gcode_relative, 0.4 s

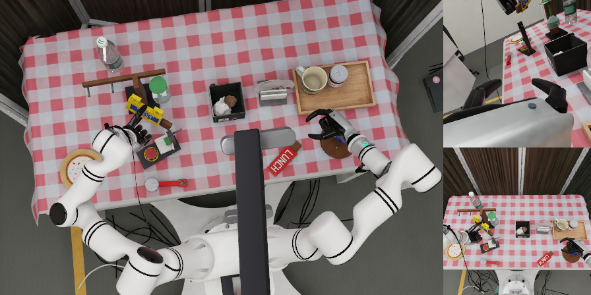R 336 -274 185, 0 98 -21, 92 -8 -39, 44, tips 2 67 130, 4 132 137, -8 89 82, -26 88 79, -46 93 78. L 441 209 240, 80 -54 -24, -10 27 -96, 62, tips -3 55 133, -3 135 141, 9 85 83, 27 86 78, 45 93 75. Camera 37 37 1814, 17 -2 -99, -14 -99 0

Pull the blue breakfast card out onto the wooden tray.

T1 G91 G1 X-9.9 Y57.6 Z-18.0 A19.0 B13.7 C-3.6 S43.3
T2 G91 G1 X-8.2 Y-79.3 Z20.5 A4.6 B6.7 C-22.5 S16.8
